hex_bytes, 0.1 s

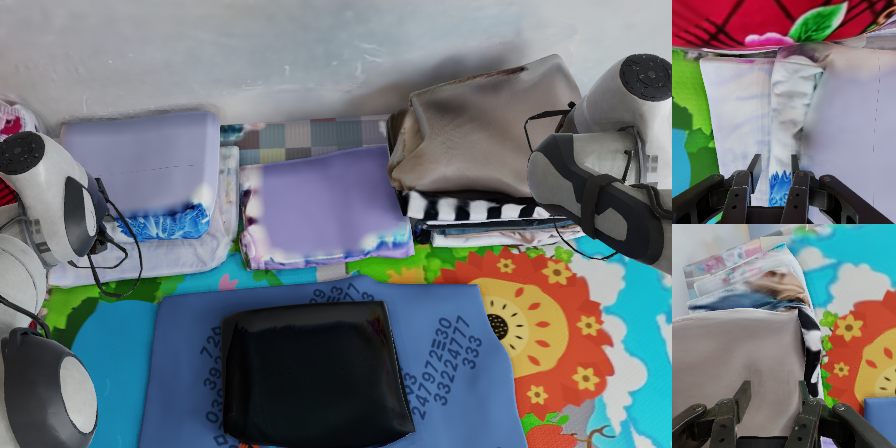R 370 896 629, 2 96 28, -6 28 -96, 53. L -419 1031 595, -1 97 24, -7 -24 97, 35. Camera 1106, 0 86 51, 100 0 0

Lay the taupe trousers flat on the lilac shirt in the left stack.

80080080080080080067B76581276C7E27FE80297F
